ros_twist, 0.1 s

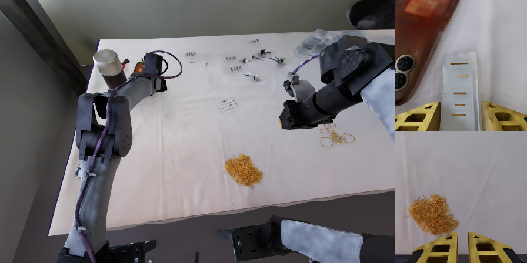R 276 -300 209, 24 0 -97, 0 -100 0, 5. L 651 99 23, 72 8 -69, 11 -99 0, 31. Camera 57 3 584, 50 -11 -86, -12 -99 6

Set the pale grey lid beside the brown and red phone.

right_twist: {linear: {x: 0.000, y: 0.000, z: 0.000}, angular: {x: 0.00, y: 0.00, z: 0.00}}
right_gripper: {position: 0.004}
left_twist: {linear: {x: 0.000, y: -0.001, z: -0.005}, angular: {x: 0.00, y: 0.00, z: 0.00}}
left_gripper: {position: 0.026}
